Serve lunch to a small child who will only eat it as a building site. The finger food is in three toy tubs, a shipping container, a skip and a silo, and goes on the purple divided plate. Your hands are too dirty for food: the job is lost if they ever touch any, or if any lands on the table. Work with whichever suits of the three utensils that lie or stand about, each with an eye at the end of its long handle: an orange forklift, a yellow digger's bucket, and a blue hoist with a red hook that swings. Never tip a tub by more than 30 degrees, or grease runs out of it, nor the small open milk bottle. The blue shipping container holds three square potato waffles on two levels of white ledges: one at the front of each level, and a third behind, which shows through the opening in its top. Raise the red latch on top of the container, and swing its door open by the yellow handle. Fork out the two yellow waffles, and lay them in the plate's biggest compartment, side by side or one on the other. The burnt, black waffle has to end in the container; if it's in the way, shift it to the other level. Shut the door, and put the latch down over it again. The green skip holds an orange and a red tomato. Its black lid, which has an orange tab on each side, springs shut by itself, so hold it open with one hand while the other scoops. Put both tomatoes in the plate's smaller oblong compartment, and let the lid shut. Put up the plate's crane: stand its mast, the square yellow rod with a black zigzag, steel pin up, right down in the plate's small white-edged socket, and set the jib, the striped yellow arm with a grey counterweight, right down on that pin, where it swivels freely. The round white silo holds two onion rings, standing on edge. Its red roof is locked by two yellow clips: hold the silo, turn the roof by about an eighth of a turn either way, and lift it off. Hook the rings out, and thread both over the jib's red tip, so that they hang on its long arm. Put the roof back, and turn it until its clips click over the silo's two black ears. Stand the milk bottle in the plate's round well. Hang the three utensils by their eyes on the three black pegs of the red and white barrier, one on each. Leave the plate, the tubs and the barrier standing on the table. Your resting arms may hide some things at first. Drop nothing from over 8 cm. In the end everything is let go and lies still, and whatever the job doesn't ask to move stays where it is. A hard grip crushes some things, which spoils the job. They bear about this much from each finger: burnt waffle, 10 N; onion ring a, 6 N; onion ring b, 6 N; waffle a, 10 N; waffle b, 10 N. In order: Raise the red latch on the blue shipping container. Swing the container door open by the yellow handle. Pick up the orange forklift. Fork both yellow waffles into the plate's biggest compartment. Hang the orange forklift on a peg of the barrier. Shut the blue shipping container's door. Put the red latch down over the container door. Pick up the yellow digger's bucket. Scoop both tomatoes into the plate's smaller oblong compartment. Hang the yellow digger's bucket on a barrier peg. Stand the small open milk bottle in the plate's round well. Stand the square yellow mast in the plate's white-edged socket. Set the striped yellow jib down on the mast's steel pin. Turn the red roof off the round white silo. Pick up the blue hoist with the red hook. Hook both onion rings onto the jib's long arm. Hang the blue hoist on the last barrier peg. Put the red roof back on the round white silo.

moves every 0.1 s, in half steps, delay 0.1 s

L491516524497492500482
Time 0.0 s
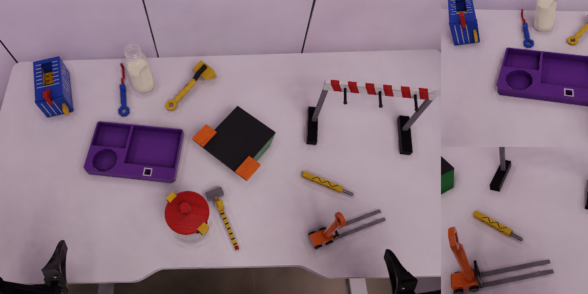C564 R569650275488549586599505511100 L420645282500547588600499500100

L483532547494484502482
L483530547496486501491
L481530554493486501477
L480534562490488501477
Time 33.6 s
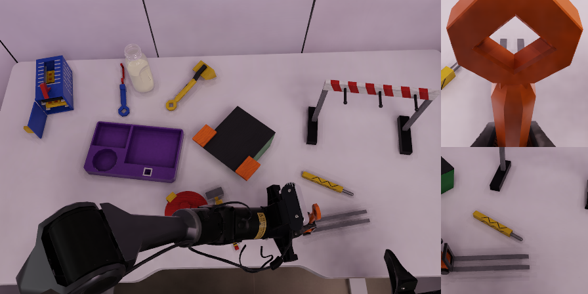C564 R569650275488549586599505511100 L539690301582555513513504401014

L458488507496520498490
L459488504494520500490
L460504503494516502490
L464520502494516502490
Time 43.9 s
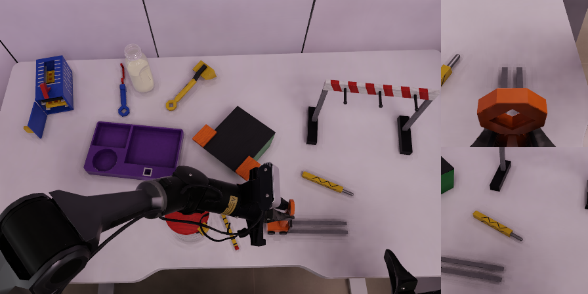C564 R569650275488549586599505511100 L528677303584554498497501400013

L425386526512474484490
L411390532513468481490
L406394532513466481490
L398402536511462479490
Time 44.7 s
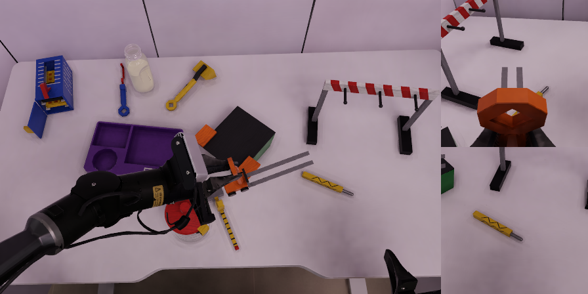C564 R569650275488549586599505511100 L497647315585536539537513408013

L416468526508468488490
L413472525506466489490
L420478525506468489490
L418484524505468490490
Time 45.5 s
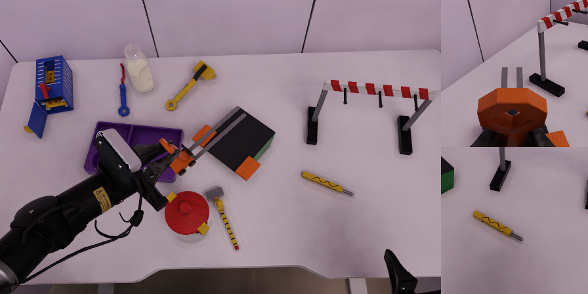C564 R569650275488549586599505511100 L473645323569528566566513426013

L423492522503468492490
L422492520503468492490
L418492522503466492490
L425494518505468493490
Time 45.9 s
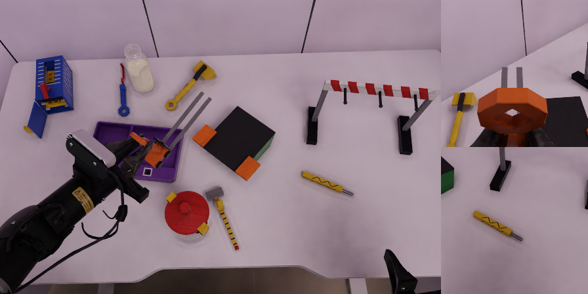C564 R569650275488549586599505511100 L460646327556527578579511440013

L424494519505468493490
L416494520505466493490
L422492518505468493490
L422498518503468495490
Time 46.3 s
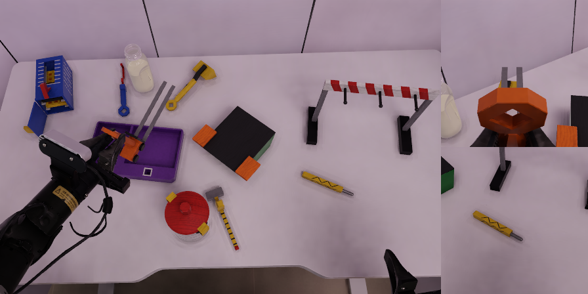C564 R569650275488549586599505511100 L446647331541526588589509456013

L419504517500468494490
L422508515500470494490
L421520516496470495490
L421528516495470494490
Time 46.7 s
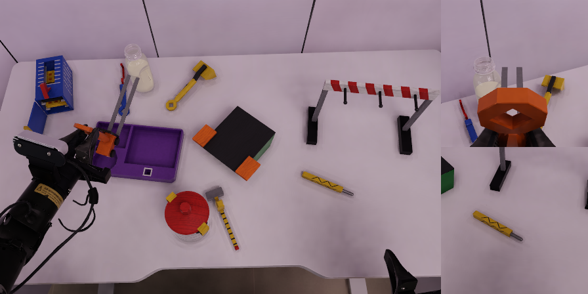C564 R569650275488549586599505511100 L434649334525527593596507472013

L421530516495470494490
L424536513492472494490
L427538511492472494490
L430542511490474495490
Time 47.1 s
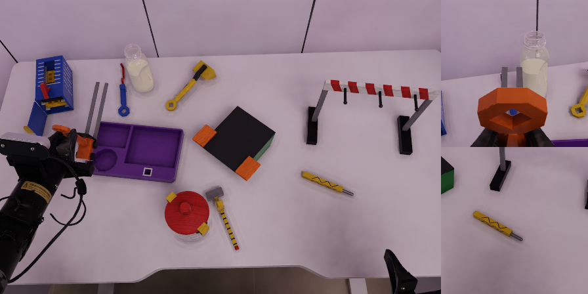C564 R569650275488549586599505511100 L421657337510534594599504488013

L453528507495482497490
L454532505495484497490
L447540506493482495490
L439550506490480495490
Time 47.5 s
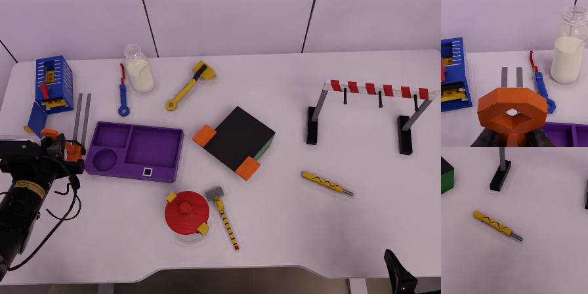C564 R569650275488549586599505511100 L412665338501541591600502498013

L457530506496486495490
L460530506496486495490
L456534507495484497490
L454534508495484497490
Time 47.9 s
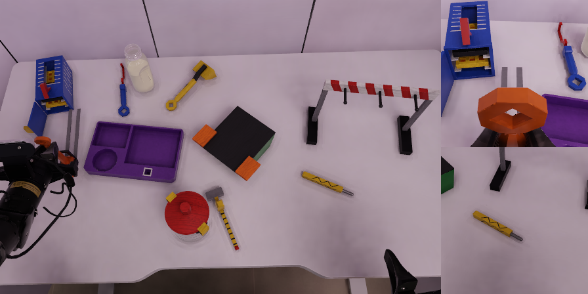C564 R569650275488549586599505511100 L405675338494550587600500507013

L454526511497486500490
L459518514500488500490
L464510516503490500490
L468504515504492499490
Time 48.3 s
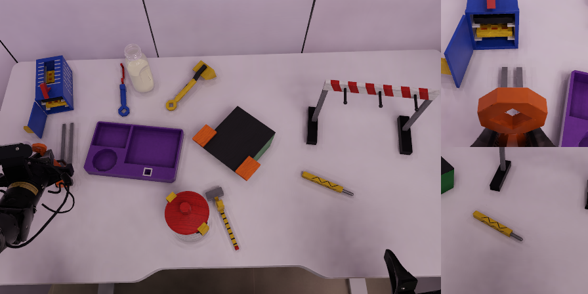C564 R569650275488549586599505511100 L399683338489556582599500513013

L478494514506494500490
L483488517508496501490
L486488520507496502490
L487488522507496502490
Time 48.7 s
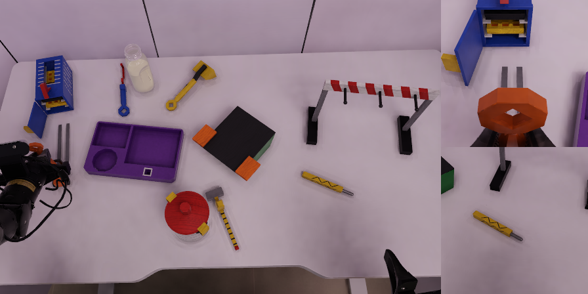C564 R569650275488549586599505511100 L396684340487556582599499516014

L489488523506496500490
L490488522506498500490
L491488524
L493488517
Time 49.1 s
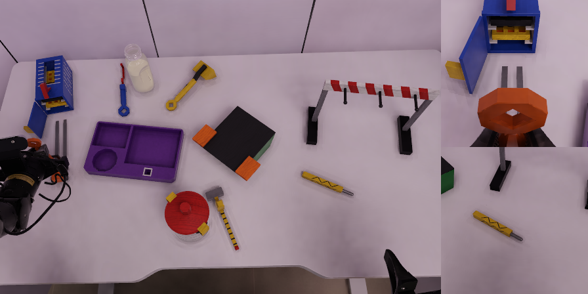C564 R569650275488549586599505511100 L395684343486556582599499517014

L496488511
L497488505
L497488505
L497488505
L497488505
L497488505
L497488505
L497488505
L497488505
L498490504
L500492503
L500492503
L500492503
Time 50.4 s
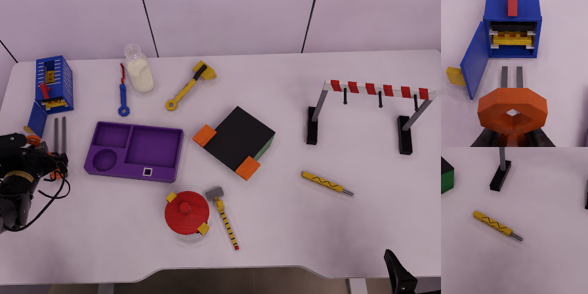C564 R569650275488549586599505511100 L395683344486555582598499517014

L500492503
L500492503
L500492503
L500492503
L500492503
L500492503
L500492503
L500494503
L500494503
L500492503
L500492503
L500488503
L501480504507500502490
L501482504
L501488504
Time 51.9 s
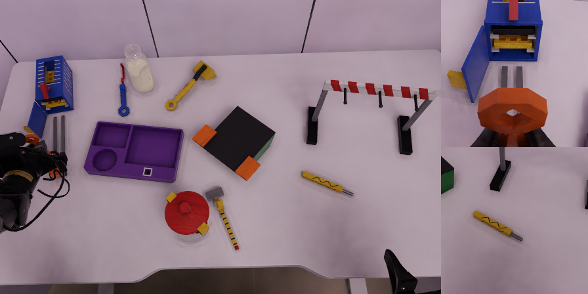C564 R569650275488549586599505511100 L395682344486554583598499518014

L497490524
L493490543
L492492558
L489502557
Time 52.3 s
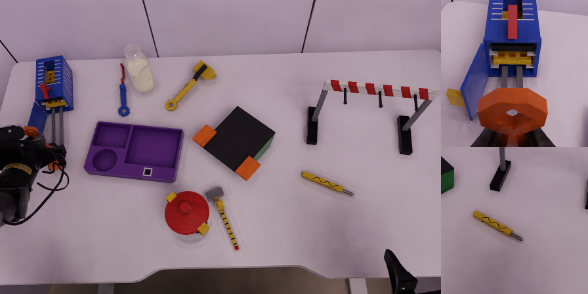C564 R569650275488549586599505511100 L394680350486551585599499517014

L489506557
L489506555
L492502539
L494502529
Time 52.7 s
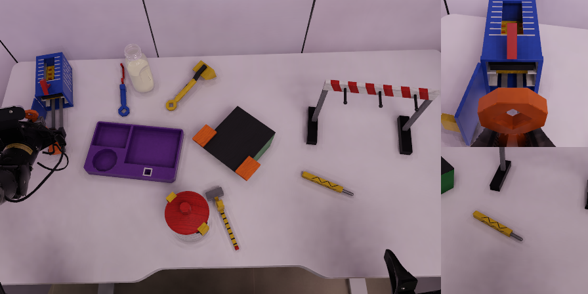C564 R569650275488549586599505511100 L392680359486551585599500517014

L496504525
L497506521
L499504520
L497502518
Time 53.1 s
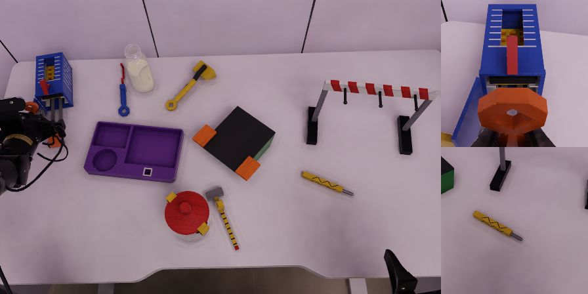C564 R569650275488549586599505511100 L391680363486552584599500517014

L496500517
L498492510
L501484504
L503488500
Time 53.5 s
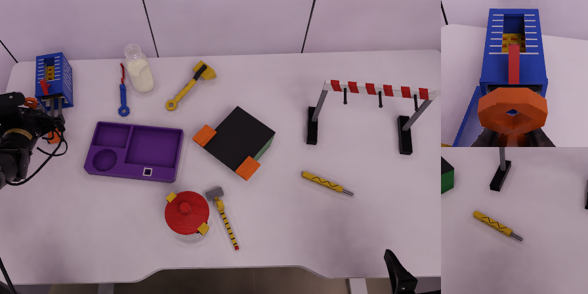C564 R569650275488549586599505511100 L390680365485553584598499518014

L503488500
L503490500
L501490502
L501490502
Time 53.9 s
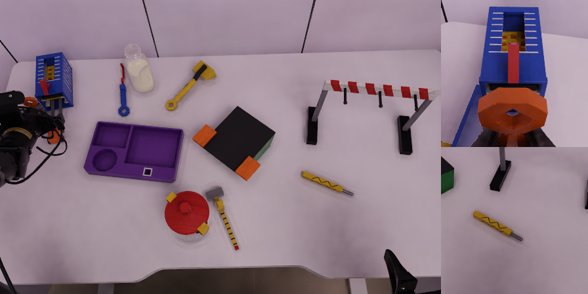C564 R569650275488549586599505511100 L391679365485553584598500518014

L501490502
L502490499
L502490499
L502490499
L502492499
L502492499
L502492499
L500492500
L502492499
L502492499
L502492499
L500492500
L502492499
L501494502
L500494500
L500494500
L501496502
L500494500
L500494500
L500494500
L504494489500500500490
L506494479497500500490
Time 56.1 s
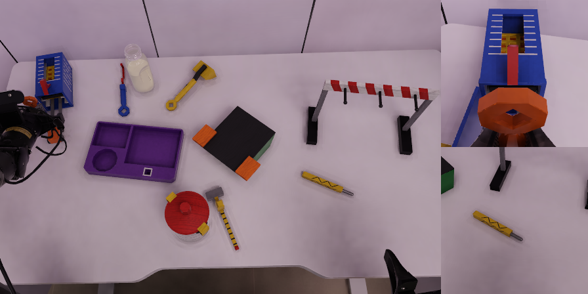C564 R569650275488549586599505511100 L391679365485553584598500517014

L508496467
L508504461
L507506462
L502506475
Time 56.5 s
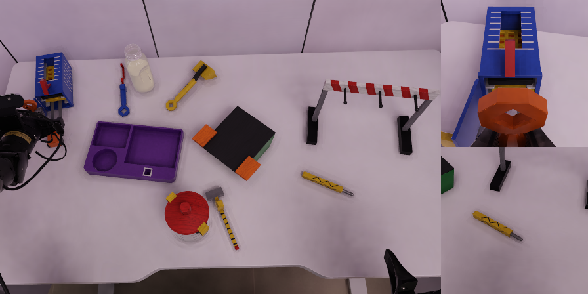C564 R569650275488549586599505511100 L393678360486554583599500517014

L501502480
L501500480
L501500477
L501500477
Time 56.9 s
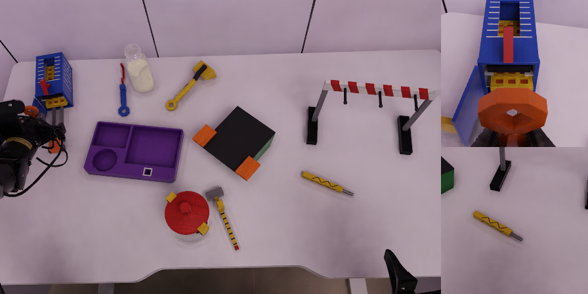C564 R569650275488549586599505511100 L393678358486555583599499517014

L501500477
L501498483
L499498487
L499498493
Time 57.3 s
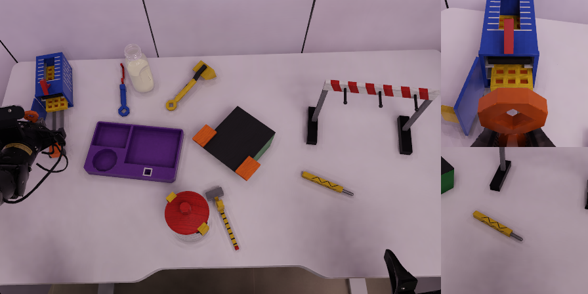C564 R569650275488549586599505511100 L394678355486555583598499517014

L498498494
L499498496
L499498496
L499500496
L499500496
L499498496
L499500496
L498500494
L499500496
L499500496
L499500496
L499500496
L498500494
L499500496
L499498496
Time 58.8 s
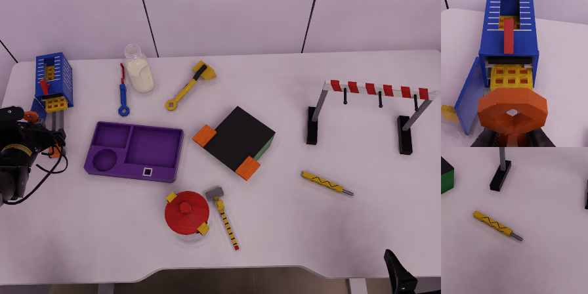C564 R569650275488549586599505511100 L393678355486554583598499517014

hold
hold
hold
hold
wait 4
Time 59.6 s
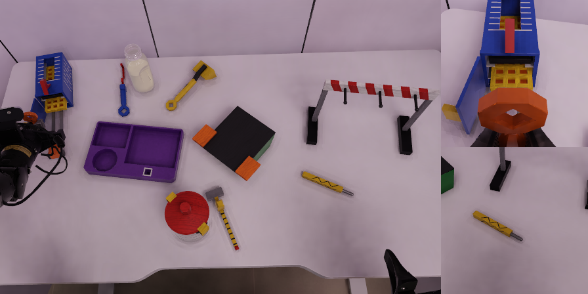C564 R569650275488549586599505511100 L393678355486554583599499517014

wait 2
L497502508
L495502515
L493500522
L491500529
L491504529
L493510525
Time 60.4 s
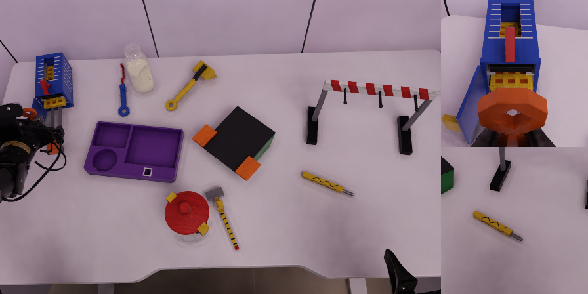C564 R569650275488549586599505511100 L392678358486553584599500517014

L495512518
L495516512
L497518508
L497520508
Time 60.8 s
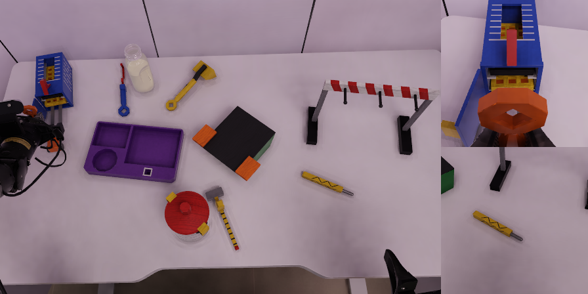C564 R569650275488549586599505511100 L392680359486554583599500517014

L497514508
L497510505
L498508504
L498508504
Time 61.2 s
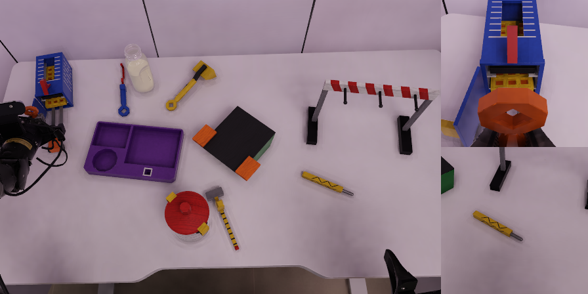C564 R569650275488549586599505511100 L392680360486553583599500516014

L500508503
L500508503
L498508504
L497508503
L498508501
L500508503
L500508503
L500508503
L500508503
L498508501
L498508501
L500508503
L500508503
L500508503
L497508503
L497508503
L500508503
L500508503
L500508503
L500508503
L500508503
L500508503
L500510503
L498514501
L498514504
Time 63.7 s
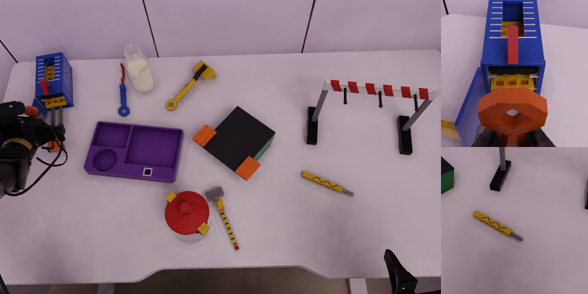C564 R569650275488549586599505511100 L391680360486553584599500517014

L500512503
L498512501
L498510501
L498510501
L498510501
L500510500
L501510502
L501510502
L498510501
L498510501
L498510501
L500510500
L501510502
L501510502
L498510501
L498510501
L498510501
L501510502
L501510502
L500510500
L498510501
L498510501
L500510500
L500510500
L501514502
L501516502
L498516501
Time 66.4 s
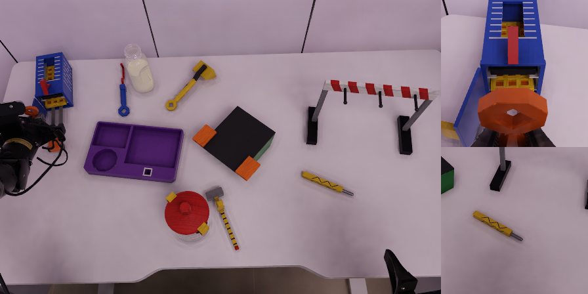C564 R569650275488549586599505511100 L391681360486553584599500517014

L500514500
L500512500
L500512500
L500512500
L500512500
L500512500
L500512500
L500512500
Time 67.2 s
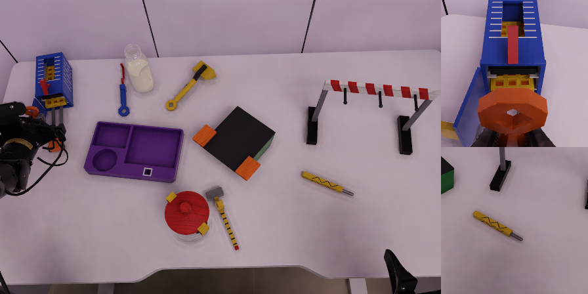C564 R569650275488549586599505511100 L391682360486553584599500517014

L500510500
L500506500
hold
hold
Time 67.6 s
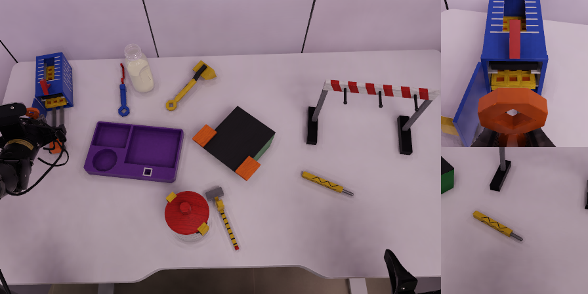C564 R569650275488549586599505511100 L391683360485554583598500517014

hold
L499500511
L499498523
L495492531
L496492532502500499490
L498494525
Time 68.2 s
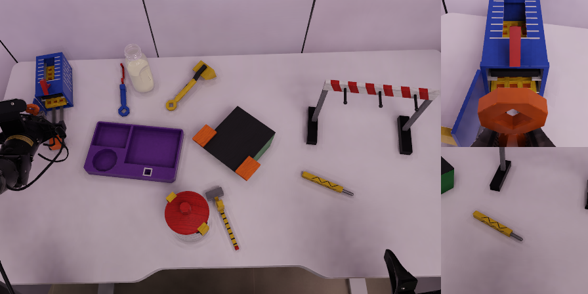C564 R569650275488549586599505511100 L390682364485553583598500518014

L500498516
L502498509
L502492506
L503484503
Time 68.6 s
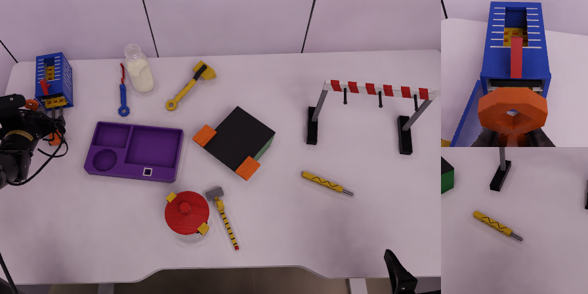C564 R569650275488549586599505511100 L390682365485553583598499518014

L503478503
L503470503
L502472506
L501478504
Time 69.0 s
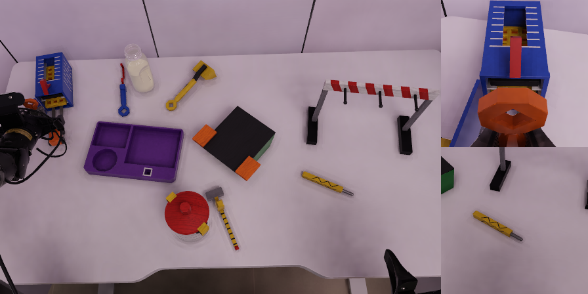C564 R569650275488549586599505511100 L390681365486554583598499518014

L501484504
L503486503
L503486503
L501486504
L501486504
L503486503
L503486503
L503486503
L503486503
L501486504
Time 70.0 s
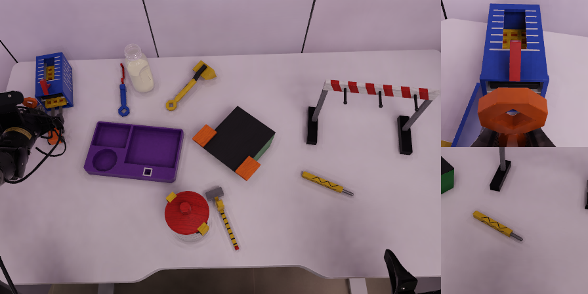C564 R569650275488549586599505511100 L390680365486554583598499518014

L501488504
L500492503
L500492503
L500492503
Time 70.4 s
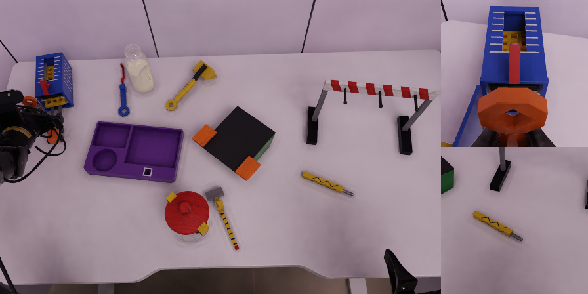C564 R569650275488549586599505511100 L390680365486554583598499518014

L500492503
L500492503
L500492503
L501494502
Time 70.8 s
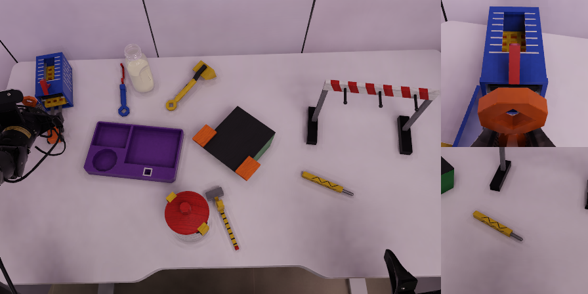C564 R569650275488549586599505511100 L390679366486554583598499518014

hold
L502498490
L504500480
L508502469
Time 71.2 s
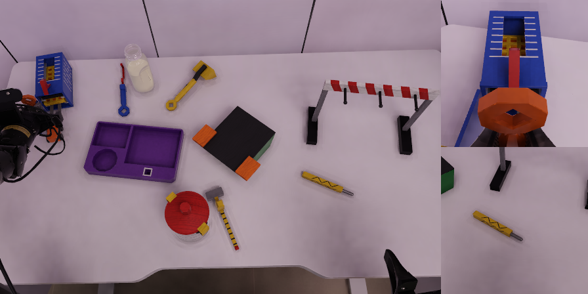C564 R569650275488549586599505511100 L390678365486553584598499518014

L507508465
L505506469
L503502479
L501502483
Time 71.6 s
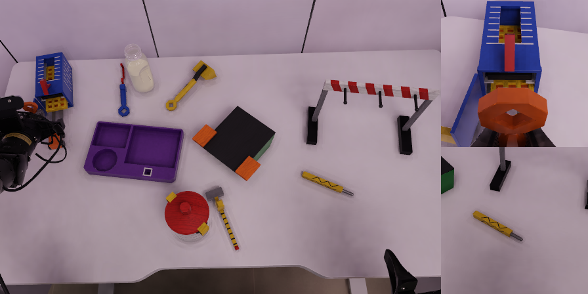C564 R569650275488549586599505511100 L392678360486554583599499517014

L500502482
L500504479
L500504479
L500504479
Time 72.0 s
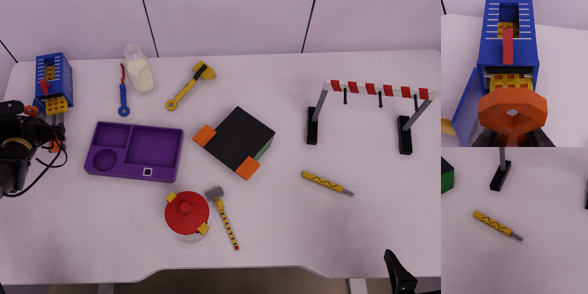C564 R569650275488549586599505511100 L393679358487554583599499517014

L497502484
L496502490
L496502493
L498502494
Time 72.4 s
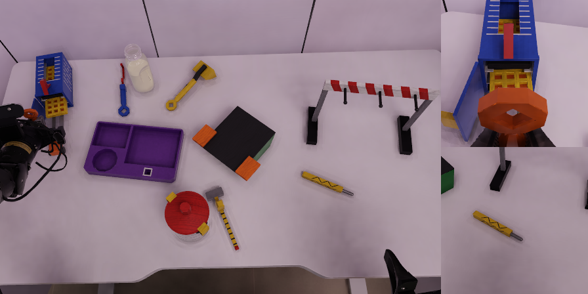C564 R569650275488549586599505511100 L393678357486554583599499517014

L498504494
L496504495
L496504495
L496504495
L496504495
L496504495
L498504494
L498504494
L497504497
L497502497
L497502497
L497502497
L497502497
L497502497
L497502497
L497502497
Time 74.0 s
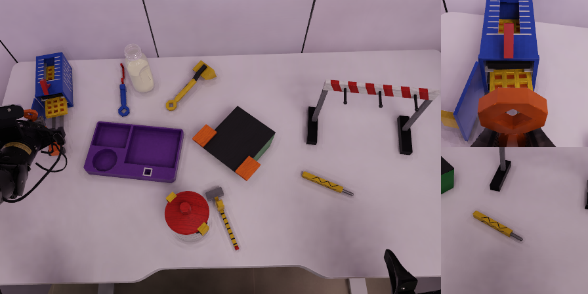C564 R569650275488549586599505511100 L393678357486553583599499517014

hold
hold
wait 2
L502502485
L505504469
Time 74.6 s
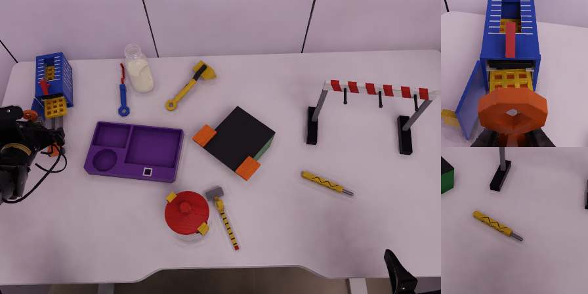C564 R569650275488549586599505511100 L393679356486553583599499517014

L507504457
L507504451501500502490
L510496451
L513492451503502503490
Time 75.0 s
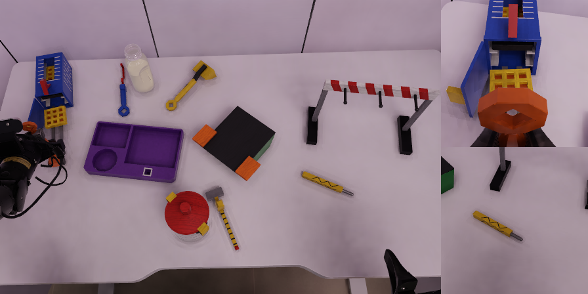C564 R569650275488549586599505511100 L394679347486553583598499518014

L535480458503510500490
L558470466503518500490
L554474477501516502490
L563482474498518501490
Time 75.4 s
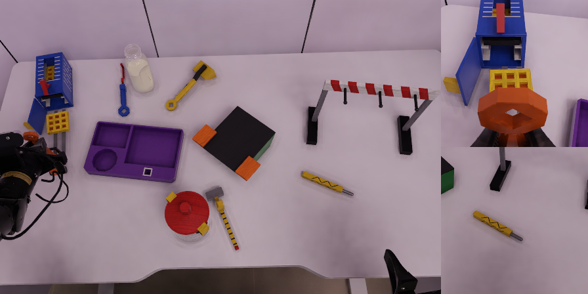C564 R569650275488549586599505511100 L400674342490550586599499512014

L569488469497520500490
L566492469496518498490
L570496468496520498490
L574500467496520498490
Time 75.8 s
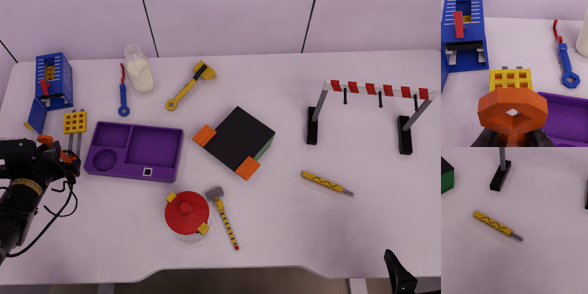C564 R569650275488549586599505511100 L411671337499549587600499501014

L567504470496518501490
L570508468496518501490
L573512465496520501490
L563512469497518500490
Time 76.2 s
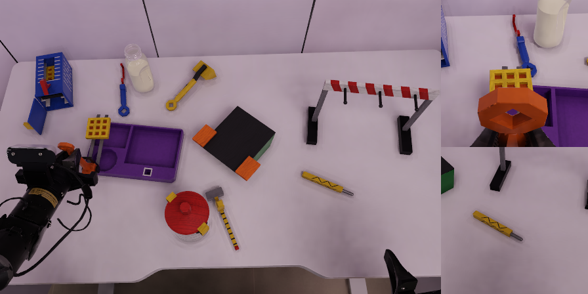C564 R569650275488549586599505511100 L423670332510549587599499490014

L559516470497516500490
L557518471498516501490
L541514480497510503490
L536514484498510501490
